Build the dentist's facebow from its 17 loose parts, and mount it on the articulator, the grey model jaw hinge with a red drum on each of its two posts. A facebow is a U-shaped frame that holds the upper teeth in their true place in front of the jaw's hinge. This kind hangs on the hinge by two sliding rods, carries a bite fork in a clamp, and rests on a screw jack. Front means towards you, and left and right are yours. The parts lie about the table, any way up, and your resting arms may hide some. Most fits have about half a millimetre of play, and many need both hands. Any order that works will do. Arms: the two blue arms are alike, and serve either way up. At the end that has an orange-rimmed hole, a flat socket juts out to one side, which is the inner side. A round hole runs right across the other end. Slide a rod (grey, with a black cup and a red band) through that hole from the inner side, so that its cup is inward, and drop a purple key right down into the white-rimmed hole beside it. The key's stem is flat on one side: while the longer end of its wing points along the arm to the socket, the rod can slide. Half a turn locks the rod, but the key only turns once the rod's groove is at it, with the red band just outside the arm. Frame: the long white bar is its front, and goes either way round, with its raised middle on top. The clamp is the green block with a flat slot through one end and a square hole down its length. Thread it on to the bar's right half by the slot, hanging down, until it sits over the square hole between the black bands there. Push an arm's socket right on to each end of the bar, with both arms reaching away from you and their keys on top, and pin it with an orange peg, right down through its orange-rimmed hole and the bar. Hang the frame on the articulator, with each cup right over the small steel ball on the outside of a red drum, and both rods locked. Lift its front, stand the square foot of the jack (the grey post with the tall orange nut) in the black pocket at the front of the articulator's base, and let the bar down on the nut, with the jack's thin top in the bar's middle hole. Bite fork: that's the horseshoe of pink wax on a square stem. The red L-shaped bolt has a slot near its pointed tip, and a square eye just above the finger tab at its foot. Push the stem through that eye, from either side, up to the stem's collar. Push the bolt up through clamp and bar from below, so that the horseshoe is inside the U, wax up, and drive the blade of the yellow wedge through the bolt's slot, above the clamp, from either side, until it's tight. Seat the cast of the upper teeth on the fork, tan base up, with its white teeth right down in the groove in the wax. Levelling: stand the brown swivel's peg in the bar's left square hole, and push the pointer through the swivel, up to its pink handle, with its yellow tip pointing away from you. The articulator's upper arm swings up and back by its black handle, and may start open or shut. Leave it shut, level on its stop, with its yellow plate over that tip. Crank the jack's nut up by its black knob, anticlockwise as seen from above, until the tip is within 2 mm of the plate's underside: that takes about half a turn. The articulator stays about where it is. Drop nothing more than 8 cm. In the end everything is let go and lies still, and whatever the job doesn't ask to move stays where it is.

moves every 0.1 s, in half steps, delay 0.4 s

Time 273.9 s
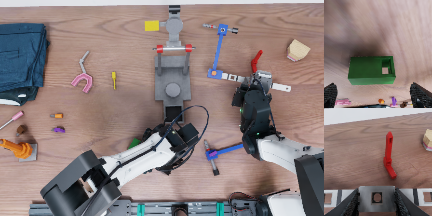C571 R569700341522530593597501477034 L481712287454586521455497411073

L499496506
L499496506
L499496506
L499496504
L499496504
L501498504
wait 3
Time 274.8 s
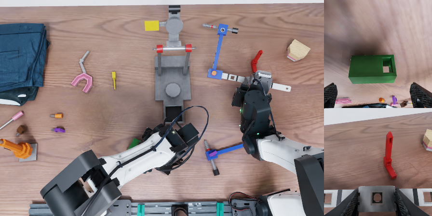C571 R569700341522530593597501477034 L481712287454586521455498411073

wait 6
L495510505
L490522508500502500500
L481534507
L468542498495504507500
L467536494492504509500
L471528493492506509500
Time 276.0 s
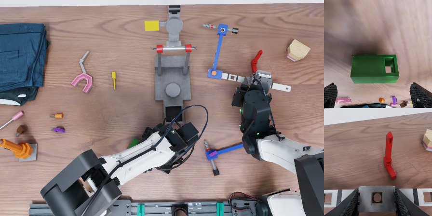C571 R569700341522530593597501477034 L481713289455587523457502410073

L479522492495506507500
L481518491495506507500
L481514491495506507500
L483512491493504505500
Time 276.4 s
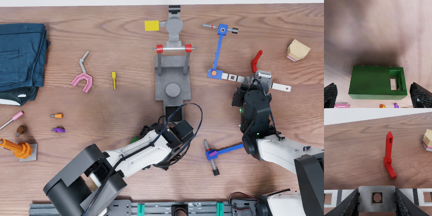C571 R569700341522530593597501477034 L479718291455586523458501409073

L486510489493504505500
L486508487493504505500
L488508488495504503500
L488508488495502503500
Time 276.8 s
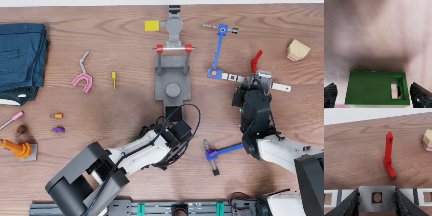C571 R569700341522530593597501477034 L478719291454586523457501410073

L488506488
L490506488
L490506488
L490506488
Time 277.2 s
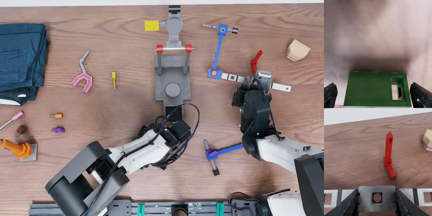C571 R569700341522530593597501477034 L477720291454586523457501410073

L490506488
L490506488
L490506488
L490506488
L492504490
L495502493
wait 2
L500500498500502500492
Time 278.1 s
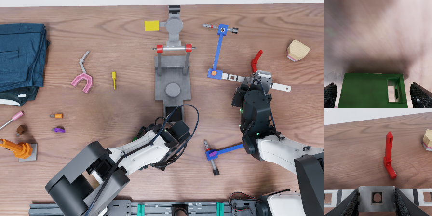C571 R569700341522530593597501477034 L476720290453586522457500410073

L500500498500502500492
L502500500500500500484
L502500500500500500484
L502500500500502500484
L502500500500502500484
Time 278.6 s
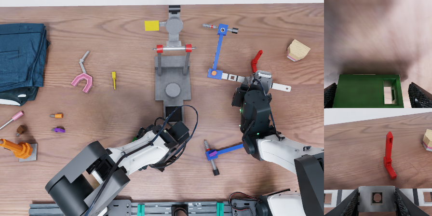C571 R569700341522530593597501477034 L476721290453585522457499410066

L502500500500500500492
L502500500500500500492
L502500500500500500492
hold
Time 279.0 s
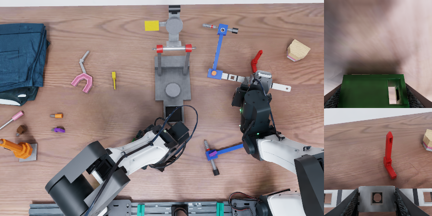C571 R569700341522530593597501477034 L476721290453585522457499410054

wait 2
R509494481496498497490 L511466508505500495490
R519488465491496494490 L518432513508500491490
R512460455495486495490 L521422518503494484490
R500438453502478498490 L530428524502486476490
R485418461508470499490 L518456524487466473490
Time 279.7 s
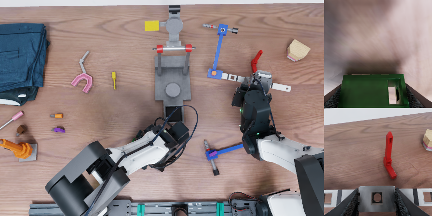C571 R569701340522532592597500477034 L476720290452585521457498410054

R472408464510462500490 L510478524473452471490
R457412458508450499490 L510484532468436464490
R446408452508440499490 L513488531464428461490
R432406449510430500490 L519484532465422455490
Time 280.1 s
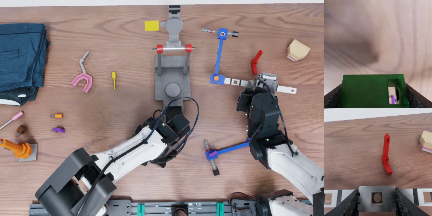C571 R569692333515533593599499484034 L476710292455588516463498407054

R420408447512422500490 L525482533468420454490
R412422446512418502490 L525480533468418454490
R407434441512416502490 L527478533468416454490
R405446440510414502490 L528476536468414454490
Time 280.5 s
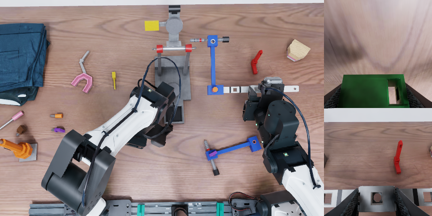C571 R565681324493535594600500507034 L474708298468593484498483401054

R403454440508414501490 L530474538470414454490
R400458437510412502490 L529474542470412454490
R396462433509410504490 L529470544470412454490
R399470431509410504490 L528468548468412452490
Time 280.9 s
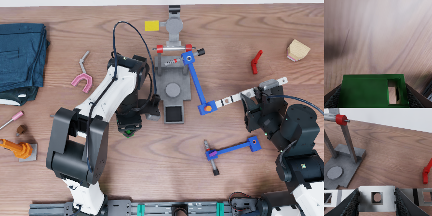C571 R554673315459534585590502543034 L474705304498592460534463414054

R403472432511412506490 L528466550468412452490
R403478432511412506490 L526468545466412451490
R407484430511412508490 L525468541462412451490
R408490435510414510490 L522466547463412447490
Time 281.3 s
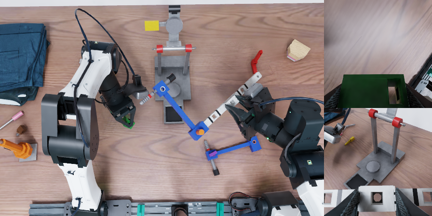C571 R541670308430534562568504574034 L474703310535581453558442443054

R410496437510416512490 L519468550463412445490
R411504439510416512490 L517456550471418446490
R415510442510418514490 L517442552481424450490
R419516451511422516490 L514442545483438456490
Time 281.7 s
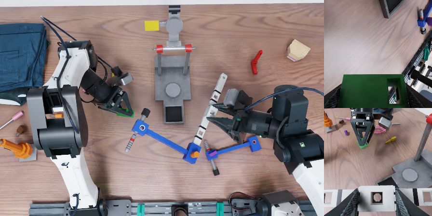C571 R528671300411535529533505594034 L473700316569563464561423481054

R422522458511426520490 L512442537487450461490
R429528465510434522490 L509446528495466473490
R432534471508440522490 L506452521499478482490
R439544479508448524490 L505458515504486489490
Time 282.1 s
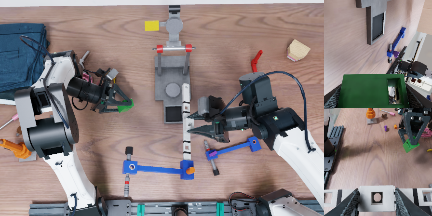C571 R515676293407536491494509599034 L474699322589543487544411513054

R443552488506454523490 L504462513506490491490
R457548492504464523490 L502466511507492493490
R466538496502474523490 L503466509507492493490
R478510496502484523490 L503468509507492493490
